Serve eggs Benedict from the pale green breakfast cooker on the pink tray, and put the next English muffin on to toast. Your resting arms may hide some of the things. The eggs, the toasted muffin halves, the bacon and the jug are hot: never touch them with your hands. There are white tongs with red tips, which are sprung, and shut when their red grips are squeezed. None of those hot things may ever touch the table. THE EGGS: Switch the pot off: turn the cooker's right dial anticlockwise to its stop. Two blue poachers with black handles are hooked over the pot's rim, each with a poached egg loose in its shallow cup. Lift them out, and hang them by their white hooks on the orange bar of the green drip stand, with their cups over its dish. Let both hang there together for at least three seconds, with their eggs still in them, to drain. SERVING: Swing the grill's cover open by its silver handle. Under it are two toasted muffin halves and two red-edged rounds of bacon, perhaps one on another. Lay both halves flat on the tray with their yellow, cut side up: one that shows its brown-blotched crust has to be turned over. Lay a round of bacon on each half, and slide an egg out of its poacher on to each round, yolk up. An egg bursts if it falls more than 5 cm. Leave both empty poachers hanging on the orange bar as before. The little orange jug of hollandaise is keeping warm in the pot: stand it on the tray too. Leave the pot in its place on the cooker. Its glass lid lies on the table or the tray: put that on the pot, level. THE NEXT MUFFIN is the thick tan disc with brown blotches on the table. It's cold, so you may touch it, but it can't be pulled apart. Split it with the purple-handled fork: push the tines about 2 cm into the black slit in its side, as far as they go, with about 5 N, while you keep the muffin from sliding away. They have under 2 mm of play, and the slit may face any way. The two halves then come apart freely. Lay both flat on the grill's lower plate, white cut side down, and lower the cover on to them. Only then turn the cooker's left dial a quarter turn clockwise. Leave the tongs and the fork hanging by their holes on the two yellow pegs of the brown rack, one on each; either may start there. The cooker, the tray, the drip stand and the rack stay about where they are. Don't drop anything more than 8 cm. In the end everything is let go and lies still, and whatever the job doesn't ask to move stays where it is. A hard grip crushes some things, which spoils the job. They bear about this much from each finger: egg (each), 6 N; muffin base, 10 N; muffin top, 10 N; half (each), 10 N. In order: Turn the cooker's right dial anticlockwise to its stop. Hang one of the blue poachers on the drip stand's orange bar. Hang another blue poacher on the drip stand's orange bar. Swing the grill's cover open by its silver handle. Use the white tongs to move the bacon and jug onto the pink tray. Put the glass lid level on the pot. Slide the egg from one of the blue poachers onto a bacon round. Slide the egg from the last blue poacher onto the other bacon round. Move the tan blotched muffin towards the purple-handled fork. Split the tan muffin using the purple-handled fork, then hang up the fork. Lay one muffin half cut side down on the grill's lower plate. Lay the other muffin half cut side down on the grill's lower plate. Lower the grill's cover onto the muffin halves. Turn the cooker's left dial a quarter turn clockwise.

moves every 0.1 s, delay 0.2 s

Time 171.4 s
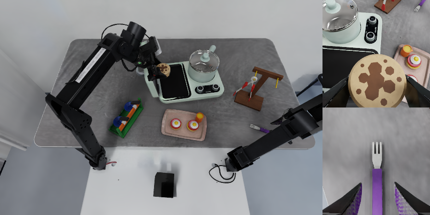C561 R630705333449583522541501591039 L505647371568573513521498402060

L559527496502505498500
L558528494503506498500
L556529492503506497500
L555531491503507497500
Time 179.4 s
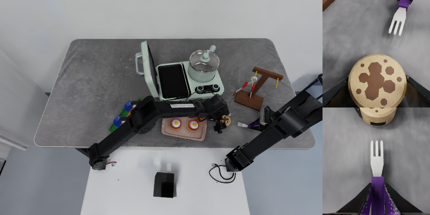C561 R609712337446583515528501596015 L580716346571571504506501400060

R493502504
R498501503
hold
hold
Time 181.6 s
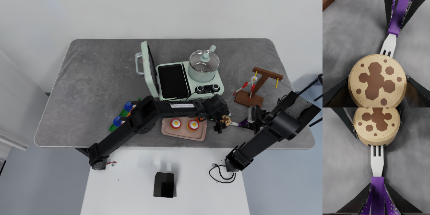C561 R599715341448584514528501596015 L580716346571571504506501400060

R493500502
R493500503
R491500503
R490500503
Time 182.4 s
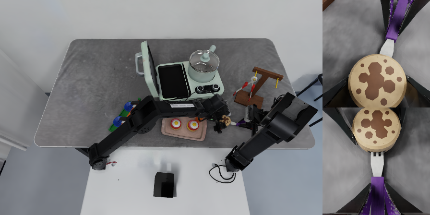C561 R597715341450586514528500596015 L580716346571571504506500400060

R495500501
R495500501
R495500502
R495500502
R495500501
R495500501
R495500502
R495500502
R495500501
R495500502
R495500502
R493500502
R492500502
R492500502501500503490
R493500502501500503490
R493499502501500503490
R493499502501500503490
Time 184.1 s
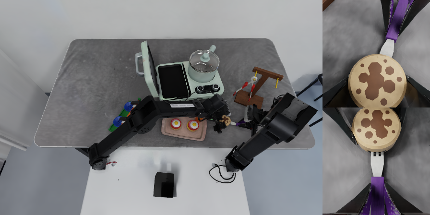C561 R597715341451586514529500596015 L580716347571571504506500400060

R493499502501500503490
R493499502501500504490
R493499502501501504490
R493499502501500504490
R493499502501500503490
R493499502501500503490
R493499502501500503490
R493499502501501503490
R493499502501501504490
R493499502501500504490
R493499502501500504490
R493499502501500503490
R493499502502500503490
R498499501501500503490
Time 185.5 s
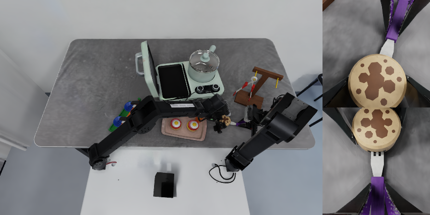C561 R597715341451586514529500596015 L580716347571571504506500400060

R503499500501500504490
R507499498501500503490
R511498497
R512497497
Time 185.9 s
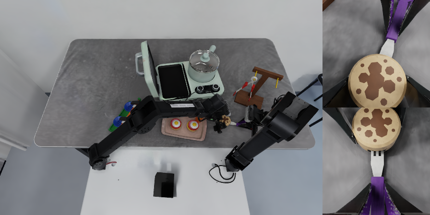C561 R598715341449585514529501596015 L580716347571571504506500400060

R515497496
R516496496
R515494495 L498500501
R509496495
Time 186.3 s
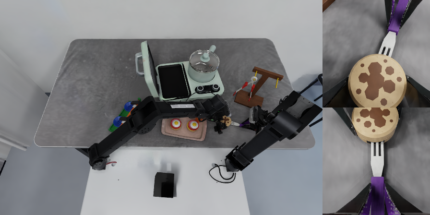C561 R602715340448584515530501596015 L581716346571570504505501400060

R504498496
R502500497
R502500497
R502500497
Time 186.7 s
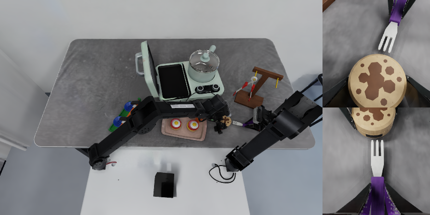C561 R604713340448584516530500595015 L581716346571570504505501400060

R502500497
R502500498
hold
hold
L500500501499500500514
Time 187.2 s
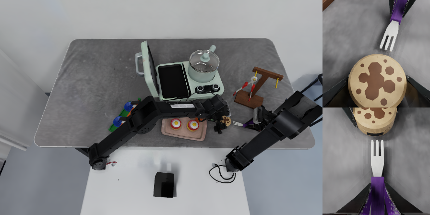C561 R605713339448584515529500596015 L581716346571570504505501400060

L500500501500500500511
L502498501500500499506
L503497499
L503497499
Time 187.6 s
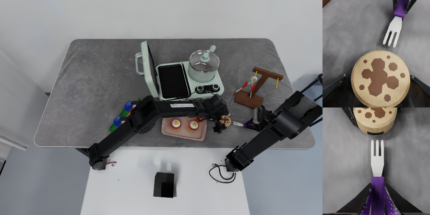C561 R605713339448584515529501596015 L580717347570571504506500400070

L503498499
L502491499
L502483500500500500500
L502484500
L504486503
L505486505501500496500
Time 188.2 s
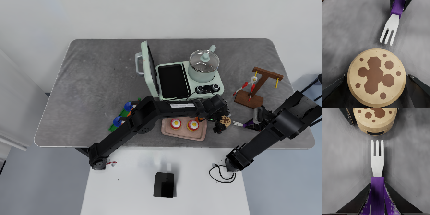C561 R605713339448584515529501596015 L579717345568574503505499400070

L506485506502500496500
L506486506502500496495
L506486506502499496495
L504490505501499496495
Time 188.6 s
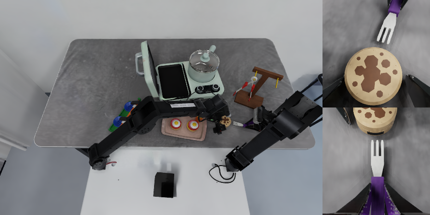C561 R605713339448584515529501596015 L579716345567574502505499400069

L503492503501500497495
L502494502500500498495
L501498500500500500495
L501499499500500500495
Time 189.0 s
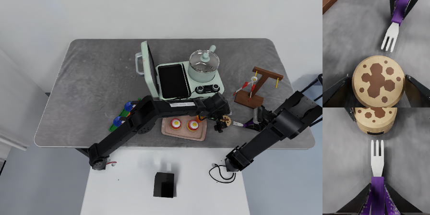C561 R605713339448584515529501596015 L580714346569572504505500400063

hold
hold
hold
hold
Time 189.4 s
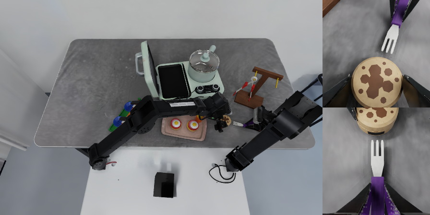C561 R605713339448584515529501596015 L580713346569572504505500400060

L499494500
L500486500
L500479500
L501474501
L500482501
L499493500
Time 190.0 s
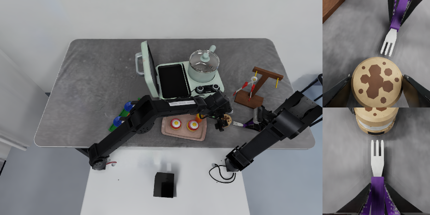C561 R605713339448584515529501596015 L580707346569572503505500400060

hold
hold
hold
R504494499
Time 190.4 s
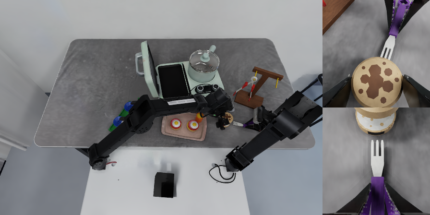C561 R605713339448584515529501596015 L580705346569572503505500400060

R507487498
R508484497
R507484496
R506489497502495495490
R505494498504491489490
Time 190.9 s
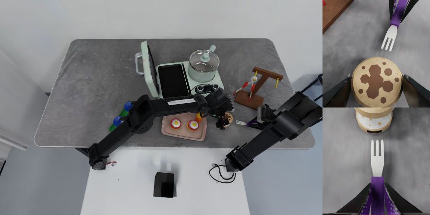C561 R608709338449584516529500596015 L580705346569572504505500400060

R505495501507486483490
R506496505509484479490
R508493509510483477490
R510492511511482476490
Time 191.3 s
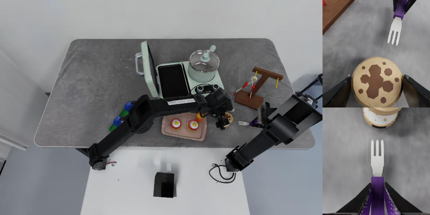C561 R609705338463592515514489598015 L580705346569572504505500400060

R511491513510482475490
R512490514509483474490
R513489515509485473490
R514488515509486472490
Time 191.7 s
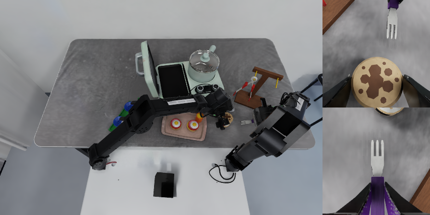C561 R612702341485597520490478597015 L580705346569572504505500400060

R514487516509487472490
R515486517510488471490
R515485517510488471490
R514483517511488471490
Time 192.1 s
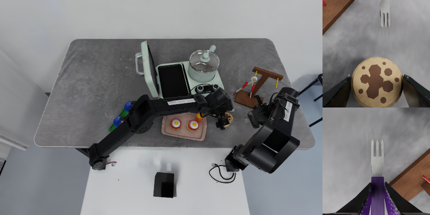C561 R616698346517594531461477589015 L580705346569572504505500400060

R512482517511488471490
R511481518512488471490
R510480517512487471490
R508479517513487471490
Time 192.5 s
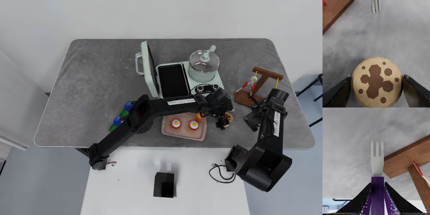C561 R618694351540580545441485579015 L580705346569572504505500400060

R508479516512489474490
R509479516511491478490
R510482519509494484490
R511485521507496490490
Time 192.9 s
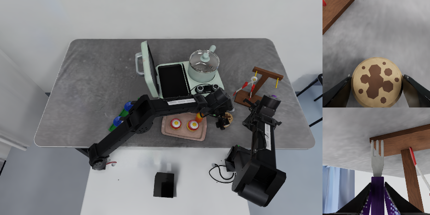C561 R620690355552561560427496568015 L580705346569572504505500400060

R508488515505499494490
R505490508504500496490
R503490505504500497490
R503491504504500497490
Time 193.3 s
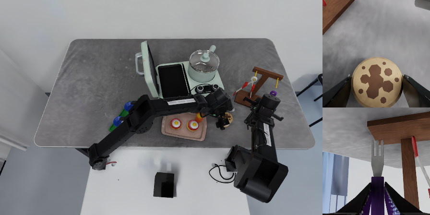C561 R622689359554555563424499565015 L580705346569572504505500400060

R503491504503500498490
R503492504503500498490
R502494503503500498490
R501496502
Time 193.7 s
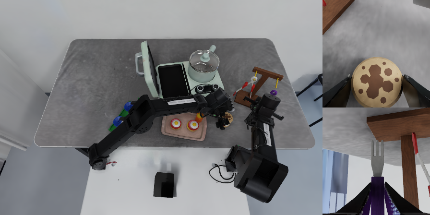C561 R622687359555554564424499565015 L580705346569572504505500400060

hold
hold
hold
R502500503
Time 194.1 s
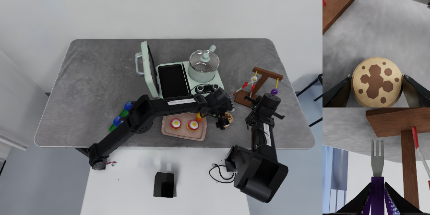C561 R623686360555552565424499565015 L580705346569572504505500400060

R505500507499501500490
R506500510
R506497512
R506497512
R506497512
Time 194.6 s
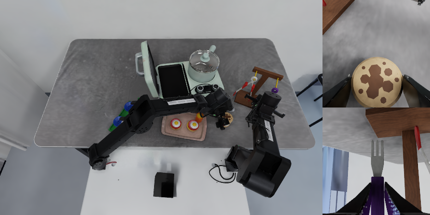C561 R625687363555553564424500565015 L580705346569572504505500400059

R506498512
R505498512
R503498508
R501498503
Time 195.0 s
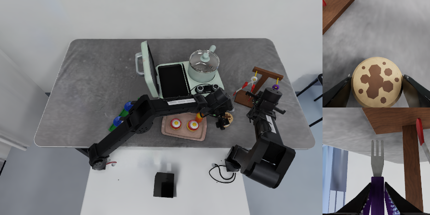C561 R626687366556553564424500565015 L580705346569572504505500400059

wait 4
R501501501
R500504501
R500503500
R500502500
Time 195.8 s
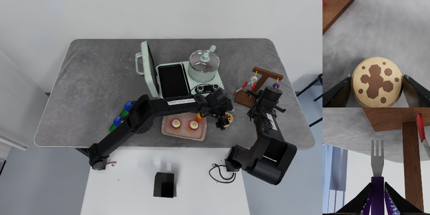C561 R627687368556552565424500565015 L580705346569572504505500400059

R500502500500500500525
R500502499500500500525
R500502499500500500520
R500502499
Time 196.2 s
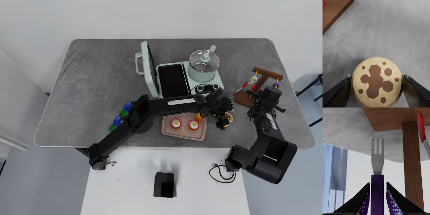C561 R627687368556552565424500565027 L580705346569572504505500400059

R500502499
hold
hold
hold
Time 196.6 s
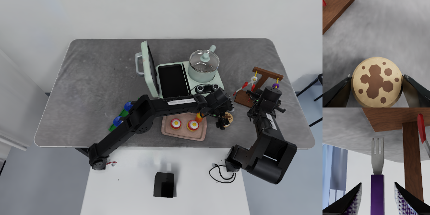C561 R627687368556552565424500565039 L580705346569572504505500400059

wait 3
R493494493 L488492507500495500500
R486488485 L476484513500489500500
R483486480 L466474523500482499500
R484490478 L460469530501478498500
R486500483497504509538 L456470534501475499500
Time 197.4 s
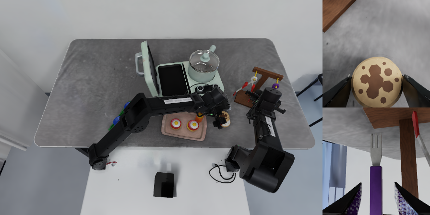C561 R623682364556550566424500565039 L572701349568573511516499401059

R488507489497506517538 L455472537500473499500
R487511491498509525525 L455478541500471499500
R484513491500510529507 L455484544500469500500
R482515490500511532500 L457494548500468500500
